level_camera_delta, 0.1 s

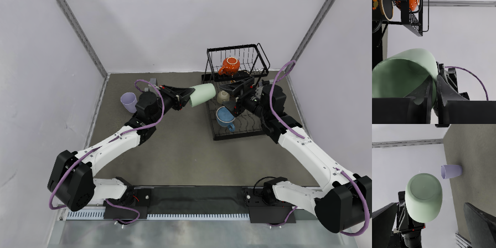R 131 573 451, -56 26 79, 21 96 -16, 84. L -2 548 458, 63 2 78, 1 -100 2, 4. Camera 859, -3 87 49, 100 3 0

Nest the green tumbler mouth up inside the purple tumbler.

R518517518512501483501 L479497536501492526496
